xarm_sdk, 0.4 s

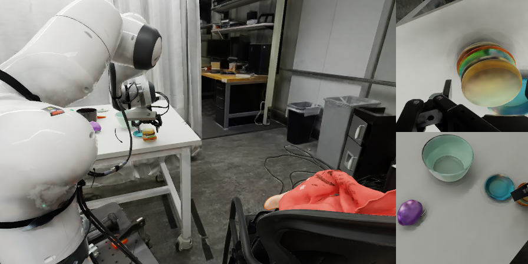R 617 -487 44, 23 -20 -95, 63 78 -1, 88. Camera -383 -33 465, 73 -57 -37, -62 -79 0
arm.set_servo_cartesian([616.7, -487.4, 43.8, -179.3, 17.9, 141.5])
arm.set_gripper_position(850)

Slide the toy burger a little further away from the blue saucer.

arm.set_servo_cartesian([618.2, -487.8, 37.7, -179.7, 18.0, 141.4])
